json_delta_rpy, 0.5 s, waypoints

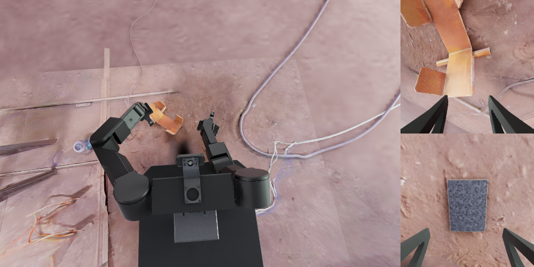R 453 -103 59, 16 -5 -99, -38 -92 -2, 90. L 538 283 190, 23 -10 -97, -53 83 -21, 50. Camera -49 -22 1425, 33 -2 -94, -7 -100 -1

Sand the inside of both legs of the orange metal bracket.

{"right": {"position": {"x": 3.3, "y": -4.2, "z": 1.3}, "rotation": {"roll": -0.9, "pitch": 0.0, "yaw": 0.1}}, "left": {"position": {"x": 1.4, "y": 1.4, "z": 0.9}, "rotation": {"roll": 0.3, "pitch": 0.0, "yaw": 0.4}, "grip": 0.49}}
